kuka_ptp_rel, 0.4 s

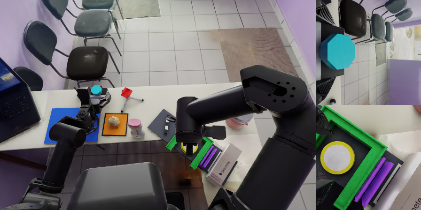R joints 54 -149 -39 -128 86 -55 4, 307 -226 60, 2 -13 -99, -99 12 -3, 83. L joints -12 22 -14 -103 34 41 21, 608 223 39, 87 -3 -50, -3 -100 0, 90. Camera 81 -72 919, 45 -2 -89, -4 -100 0

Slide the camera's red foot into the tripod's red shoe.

R: GRIP(82.8)
L: PTP_REL {A1 2.23, A2 3.14, A3 2.41, A4 -5.21, A5 2.35, A6 1.94, A7 -1.44}
L: GRIP(49.4)
